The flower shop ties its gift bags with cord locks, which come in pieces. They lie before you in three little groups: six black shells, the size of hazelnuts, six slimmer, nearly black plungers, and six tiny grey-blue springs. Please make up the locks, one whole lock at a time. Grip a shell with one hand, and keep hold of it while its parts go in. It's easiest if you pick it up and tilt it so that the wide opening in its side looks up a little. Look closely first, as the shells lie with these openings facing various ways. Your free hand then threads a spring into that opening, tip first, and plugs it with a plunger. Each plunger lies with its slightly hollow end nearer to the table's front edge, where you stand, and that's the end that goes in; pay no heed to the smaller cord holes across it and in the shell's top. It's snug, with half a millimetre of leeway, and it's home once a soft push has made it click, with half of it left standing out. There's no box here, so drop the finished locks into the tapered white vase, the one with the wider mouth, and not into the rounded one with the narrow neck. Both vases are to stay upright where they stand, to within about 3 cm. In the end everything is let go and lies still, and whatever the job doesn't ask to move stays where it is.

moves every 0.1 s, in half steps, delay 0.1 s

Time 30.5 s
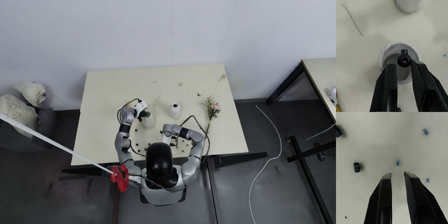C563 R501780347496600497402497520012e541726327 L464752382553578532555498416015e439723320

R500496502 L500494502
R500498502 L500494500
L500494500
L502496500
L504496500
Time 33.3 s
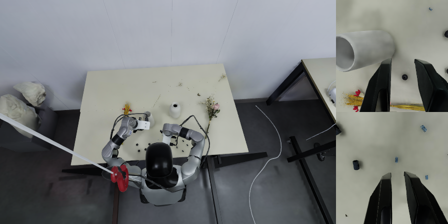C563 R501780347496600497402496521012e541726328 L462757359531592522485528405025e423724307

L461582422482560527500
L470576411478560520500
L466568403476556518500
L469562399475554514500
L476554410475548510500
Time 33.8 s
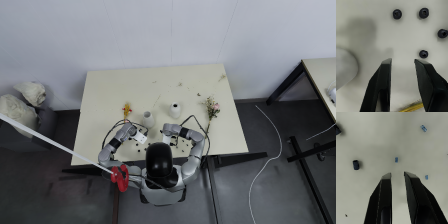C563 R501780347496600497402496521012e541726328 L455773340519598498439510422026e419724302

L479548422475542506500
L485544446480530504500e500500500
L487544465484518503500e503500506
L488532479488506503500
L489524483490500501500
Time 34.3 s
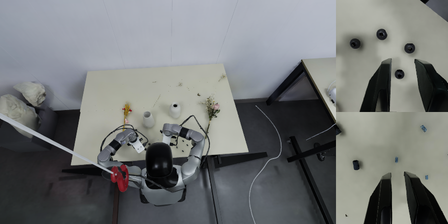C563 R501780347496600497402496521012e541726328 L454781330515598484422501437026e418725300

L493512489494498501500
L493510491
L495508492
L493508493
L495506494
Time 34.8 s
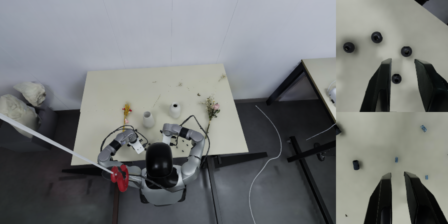C563 R501780347496600497402496521012e541726328 L454782329514597483422500437026e418725300

L497504494
L500502496
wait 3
R500506500 L500506498
R500512500 L498512498
R500520500500498498500 L498520498500498500500
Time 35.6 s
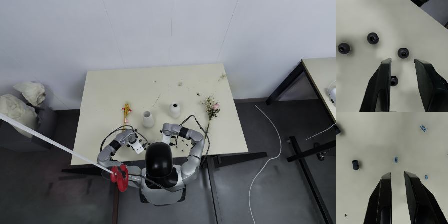C563 R500780347495600498402496520012e540726328 L453783328515597481423499436026e418726300

R500528498 L498526500
R502530498 L500526500502498502500
R504528498500498500500 L498524500
R504524498e498500500 L498520502
R502520498e496498502 L500518502
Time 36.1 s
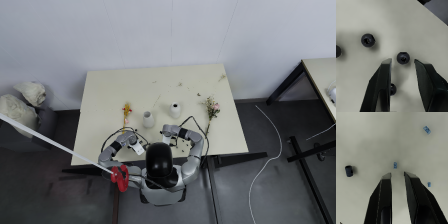C563 R500785347495600498402496520012e539728328 L453788328514597481424499435026e419728300

R504514496 L500510502
R500508496 L498506500
R500504496
hold
hold
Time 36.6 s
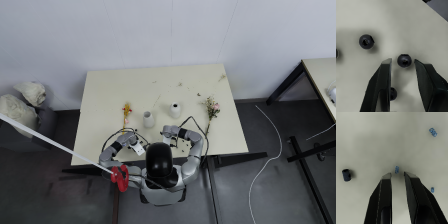C563 R500787347496600499402496519012e539728328 L453789328514597482424499435026e419728300

hold
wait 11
R500500498
hold
hold
hold
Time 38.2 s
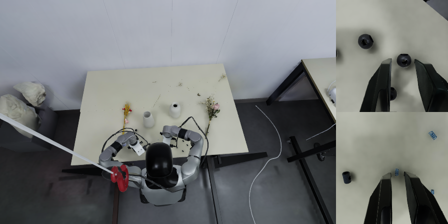C563 R500787347496600498402496519012e539728328 L453789328514597482424499435026e419728300

hold
R502500500500500500488 L500500500500500500474
R502498500500500500488 L500500502500500500474
R500500500 L500500500500500500487
L502500500500500500487
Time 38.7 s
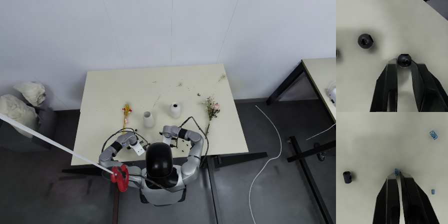C563 R500787347496600498402496519002e539728328 L453789328514597482424499435015e419728300

L502500500500500500487
hold
R498484502504498504498 L504486502496494496490
R498468502507496509498 L508472503493490491490
R492448505522488528498 L524458506482472478490
R483436509534480543498 L535454513473458468490
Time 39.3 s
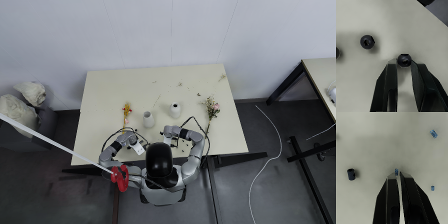C563 R501783347490600501402490517002e544726326 L454787327519596477428498431015e419728301

R479428510548472554498 L552452521467446459490
R471428506551468559498 L564448528466442453490
R469424507553466561498 L570448530466438453490
R465422507555466563498 L572450530464438453490e505504508
R467424507555466563498 L573450532464438453490
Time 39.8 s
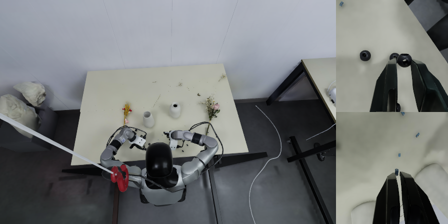C563 R499770349448581528415449490002e560722316 L465779331557576469461491408015e420730302

R471426508557466563498 L574454530462440453490
R473430506557468561498 L570462524460442454490
R476434504557468561498 L570460526460442454490
R478448498551472555498 L572454530464442455490
R486460499548476548498 L573448534464442453490
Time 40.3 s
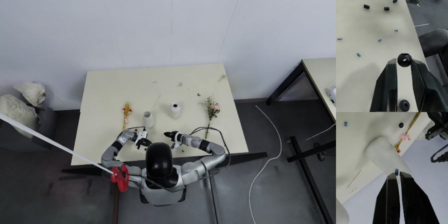C563 R495759349413536534451427451002e567724308 L478774336587546484499469405015e421733301

R489480491535484533498 L567448534466442453490
R493496487524490522498 L563448534466442453490
R495504486513494509498 L552450531472448457490
R497506488508496505498 L542452530475454460490
R499506490 L528456526484468471490
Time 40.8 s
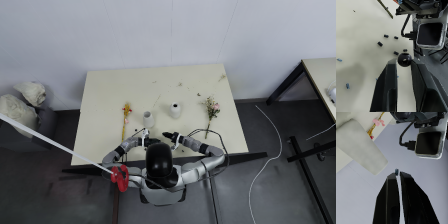C563 R493757347406515532467429437002e567730306 L489770340597521511522443421015e420738297

R499508490 L522456526492476477490
R501506494 L512464519499488486490
R501504494 L507472511503494490490
R500502496 L503478508505498494490
R499502494 L503480506506500497490
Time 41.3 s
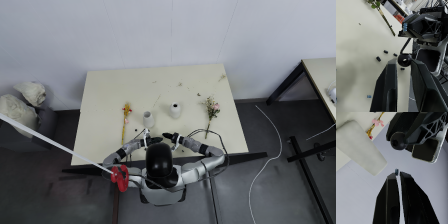C563 R493758346406514531468430436002e567730306 L491767343596513523526435429015e421741296

R499502494 L503480506506500497490
R498502496 L503480506506500497490
L504484504504500496490
L502490502
L502494502
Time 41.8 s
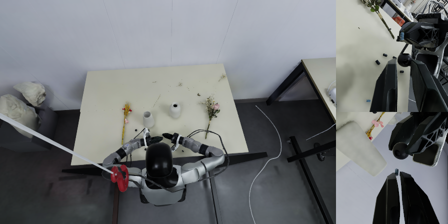C563 R493758346406514531468430436002e567731306 L492765344597511523525436428015e421741296

hold
hold
hold
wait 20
R505498494
R507498489
